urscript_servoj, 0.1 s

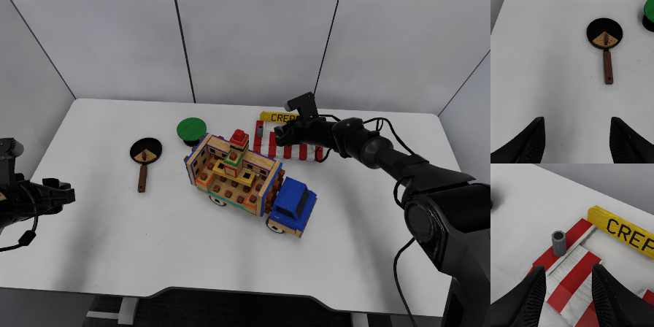R joints 16 125 -87 71 20 -80, 534 -72 113, 60 53 -60, 60 -79 -9, 33. L joints 8 49 -46 1 50 -1, 239 346 251, 62 11 -78, 17 -99 -1, 47. Camera 20 -8 695, 56 4 -83, 7 -100 0
servoj([0.2824, 2.1790, -1.5235, 1.2325, 0.3501, -1.3915]) # right
rq_move(170) # right
servoj([0.1483, 0.8540, -0.7974, 0.0150, 0.8811, -0.0109]) # left
rq_move(135) # left

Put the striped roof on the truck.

servoj([0.2910, 2.2870, -1.6152, 1.3100, 0.3935, -1.4920]) # right
rq_move(172) # right
servoj([0.1666, 0.8394, -0.7839, 0.0037, 0.8775, 0.0024]) # left
rq_move(134) # left
